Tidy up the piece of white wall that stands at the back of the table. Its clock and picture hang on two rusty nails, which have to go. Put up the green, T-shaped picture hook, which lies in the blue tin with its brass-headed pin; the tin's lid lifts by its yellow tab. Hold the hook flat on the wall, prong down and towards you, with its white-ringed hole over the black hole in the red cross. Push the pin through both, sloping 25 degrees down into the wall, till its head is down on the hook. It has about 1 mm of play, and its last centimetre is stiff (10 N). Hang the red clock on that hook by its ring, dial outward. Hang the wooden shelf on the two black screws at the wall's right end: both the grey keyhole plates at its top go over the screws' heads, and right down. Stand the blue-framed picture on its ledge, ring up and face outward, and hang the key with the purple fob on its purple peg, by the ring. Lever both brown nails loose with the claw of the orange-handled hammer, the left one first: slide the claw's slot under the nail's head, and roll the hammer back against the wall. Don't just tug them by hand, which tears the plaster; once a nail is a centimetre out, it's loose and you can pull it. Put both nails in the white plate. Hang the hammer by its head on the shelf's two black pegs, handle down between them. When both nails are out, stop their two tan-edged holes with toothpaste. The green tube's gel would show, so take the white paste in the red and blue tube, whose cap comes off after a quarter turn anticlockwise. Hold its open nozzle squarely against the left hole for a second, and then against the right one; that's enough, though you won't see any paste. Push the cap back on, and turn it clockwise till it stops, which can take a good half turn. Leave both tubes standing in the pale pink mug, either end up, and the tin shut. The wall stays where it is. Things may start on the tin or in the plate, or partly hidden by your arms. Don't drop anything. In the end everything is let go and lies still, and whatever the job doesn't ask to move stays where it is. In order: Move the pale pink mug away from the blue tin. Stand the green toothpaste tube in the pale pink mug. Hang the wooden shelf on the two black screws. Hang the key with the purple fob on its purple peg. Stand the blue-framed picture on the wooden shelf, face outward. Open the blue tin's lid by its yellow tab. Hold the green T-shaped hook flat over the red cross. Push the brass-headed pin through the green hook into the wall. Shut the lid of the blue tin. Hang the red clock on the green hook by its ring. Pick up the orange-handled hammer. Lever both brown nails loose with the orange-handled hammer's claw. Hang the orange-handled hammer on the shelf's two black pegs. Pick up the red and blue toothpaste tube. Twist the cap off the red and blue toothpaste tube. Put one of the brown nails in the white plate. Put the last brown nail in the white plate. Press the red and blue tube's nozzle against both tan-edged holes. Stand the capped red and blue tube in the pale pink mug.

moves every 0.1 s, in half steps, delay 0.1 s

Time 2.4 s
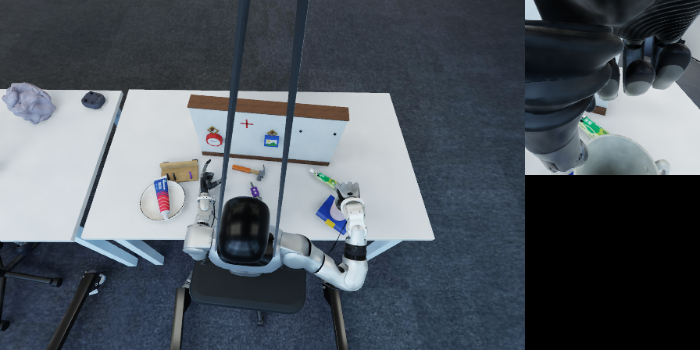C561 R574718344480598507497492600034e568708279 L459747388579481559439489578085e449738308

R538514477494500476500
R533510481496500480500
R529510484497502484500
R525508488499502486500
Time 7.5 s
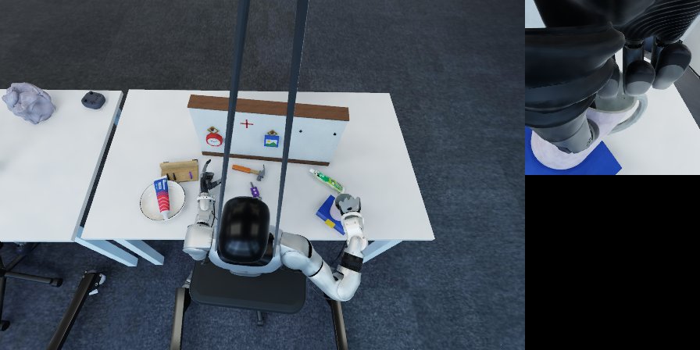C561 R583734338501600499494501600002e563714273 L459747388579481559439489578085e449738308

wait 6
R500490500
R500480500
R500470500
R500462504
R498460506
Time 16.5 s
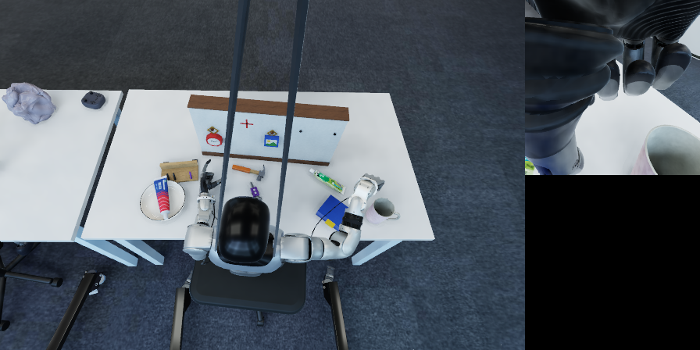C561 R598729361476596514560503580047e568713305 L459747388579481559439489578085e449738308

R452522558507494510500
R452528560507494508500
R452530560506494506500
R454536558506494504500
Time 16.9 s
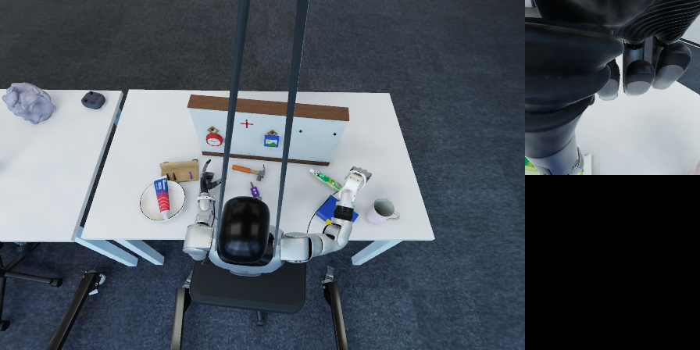C561 R588734373469593518556503583047e564716313 L459747388579481559439489578085e449738308

R456538557506492502500
R456540557506492500500
R458542555508492497500
R458546553508492497500
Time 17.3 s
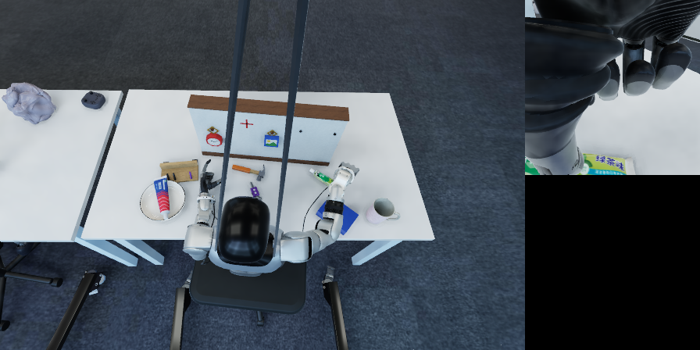C561 R581742382466592520553501585047e559719318 L459747388579481559439489578085e449738308

R462544551506492496500
R473528538504494496500
R478524530504496496500
R478520528504496496500
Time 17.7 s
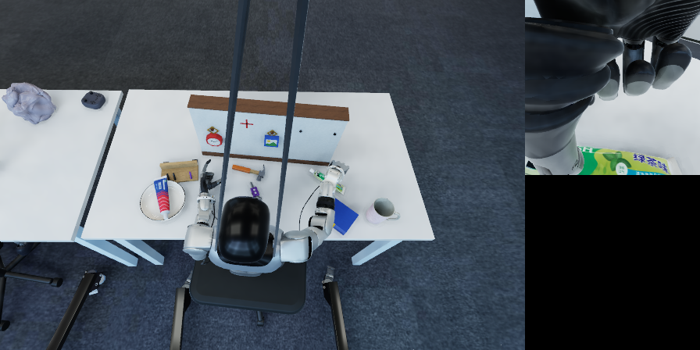C561 R577749388467592522551498586047e554721322 L459747388579481559439489578085e449738308

R474520530504494496500
R480514526504494496500
R482512521504494496500
R482508521504494496500
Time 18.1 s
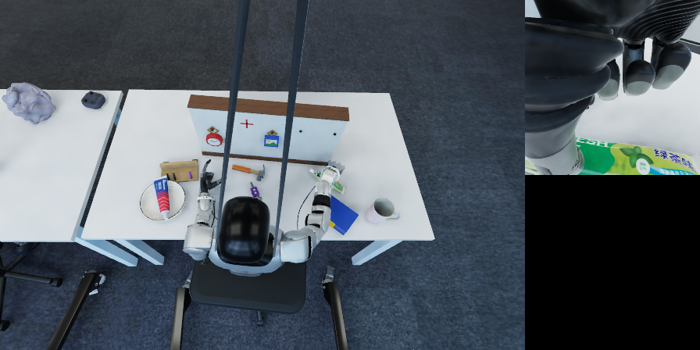C561 R574753391467592522550497587047e552721324 L459747388579481559439489578085e449738308

R482504521504494496500
R483504519504496498500
R483504519504496498500
R481502519504494498500
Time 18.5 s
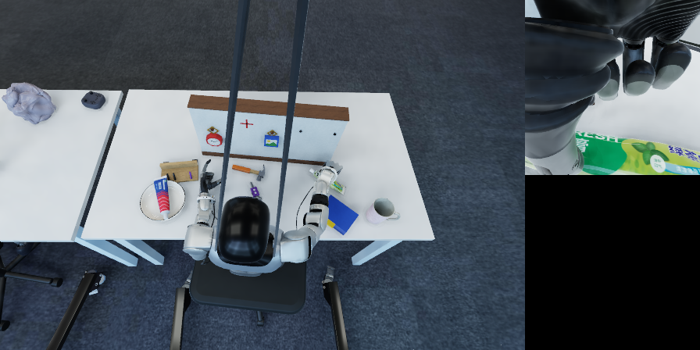C561 R573756392468592523549495587047e551721325 L459747388579481559439489578085e449738308

R485496517502494498500
R487492513502494498500
R489490513
R489490513
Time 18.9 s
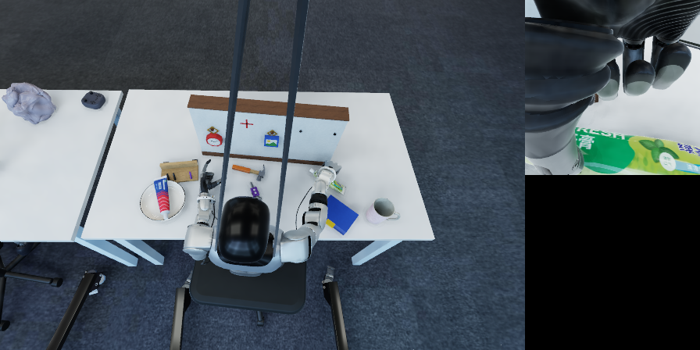C561 R572757393468592523549495587047e550721326 L459747388579481559439489578085e449738308

R489490511
R489490511
R489488513
R489490513
R489490513
R489488513
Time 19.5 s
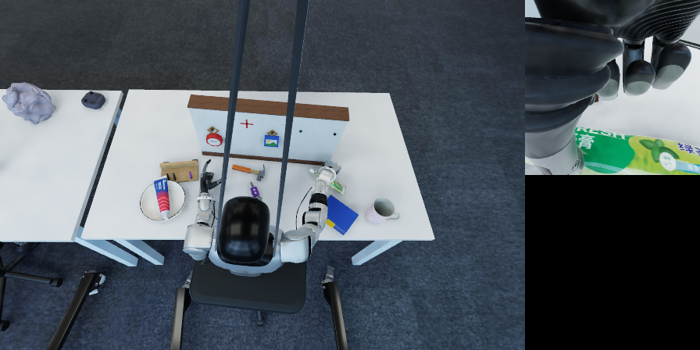C561 R573757393468592523549495587047e550721326 L459747388579481559439489578085e449738308

R487488513
R487488511
R487488513
R487488513
R489490511
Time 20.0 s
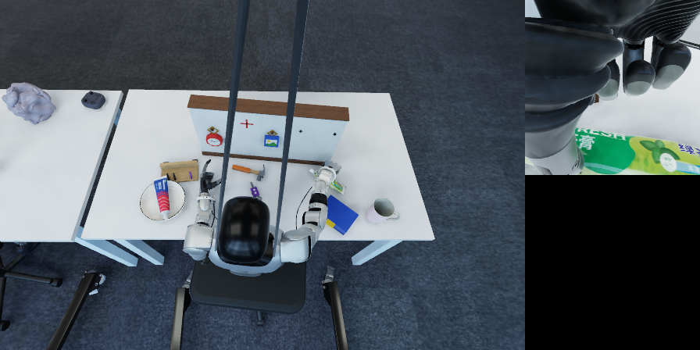C561 R572757393468592523548495587047e550721326 L459747388579481559439489578085e449738308

R489490511
R489490511
R489490511
R489490511
R491490511
R492492507
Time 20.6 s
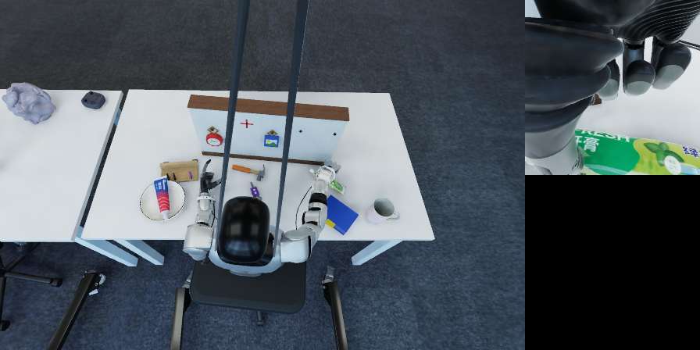C561 R571756394468592523547495588047e550721327 L459747388579481559439489578085e449738308

R496496504
R496498502
hold
hold
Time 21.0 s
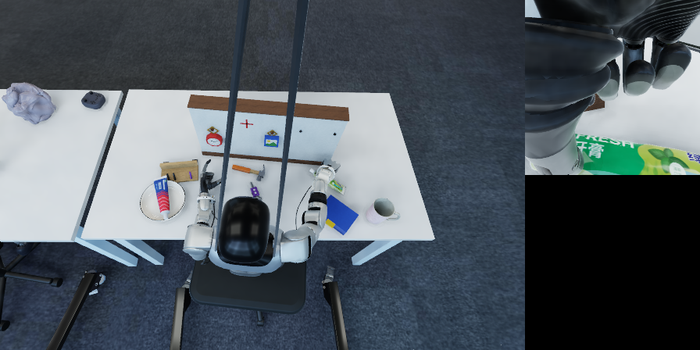C561 R571756394468592523547494588047e550721327 L459747388579481559439489578085e449738308

R496504502
R494510502
R492514501
R492516501
R494516500
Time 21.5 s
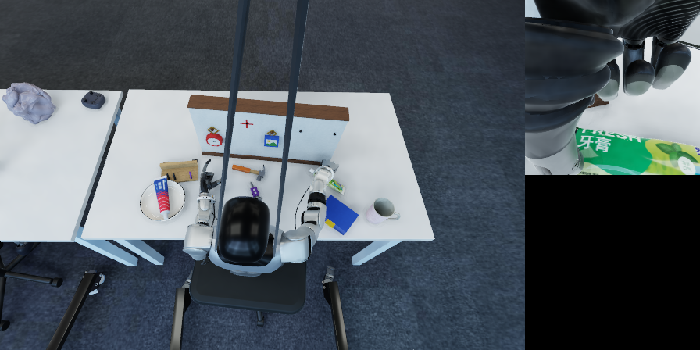C561 R570757395468592524546493588047e549721327 L459747388579481559439489578085e449738308

R496518498
R494522496
R492528495
R489532493494500500500
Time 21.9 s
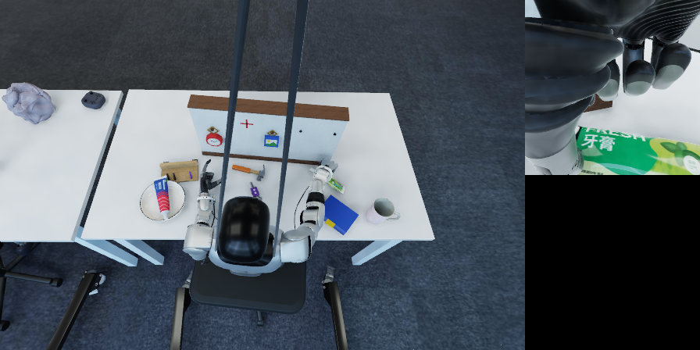C561 R569757396469591527547490588047e548721328 L459747388579481559439489578085e449738308

R487536489492500501500
R489528491
R498510496
R502506498
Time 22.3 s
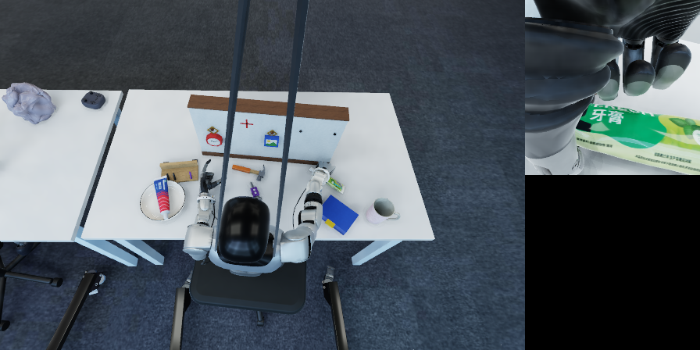C561 R568762395468592524547494588047e547722328 L459747388579481559439489578085e449738308

R500504498
R500504498
R500504498
R500504498
R500504498
R500504498
R500504498
R500504498
R500504498500500500460
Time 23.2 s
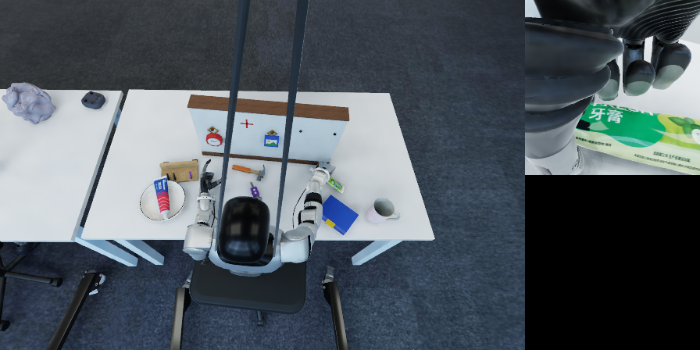C561 R568762395468592524547493588047e547722328 L459747388579481559439489578085e449738308

R500504498500500500460
R500502498500500500472
R500502500500500500475
R500500500500500500475
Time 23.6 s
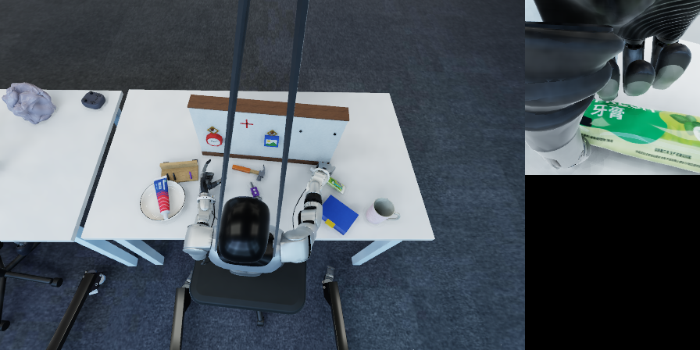C561 R568762395469592523547493588028e547722328 L459747388579481559439489578085e449738308

R500502500500500500475
R498500498
hold
hold
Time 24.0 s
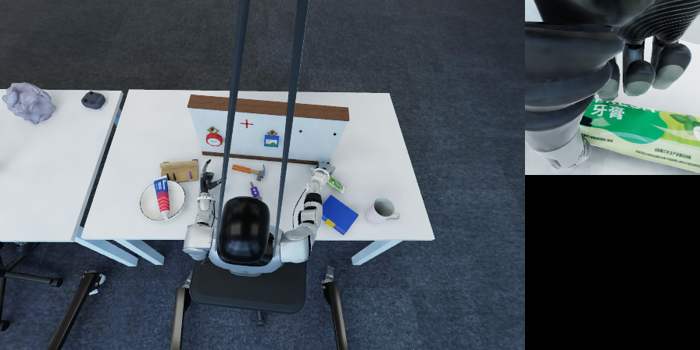C561 R568762395469592524547493588028e547722328 L459747388579481559439489578085e449738308

hold
hold
R500470500 L488486503495500512460
R502440500502500502490 L475470508490502525460
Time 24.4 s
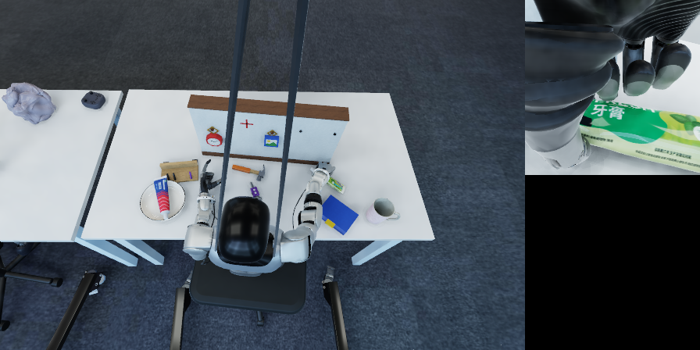C561 R567762394468592523547495588028e547722327 L458746389579482559439489578064e448738307

R504436502 L477468508488502525473
R510428499510504499490 L477472510488502527493
R515424491514508503490 L473478508486500527500
R519422489516510503490 L471478508488500529500
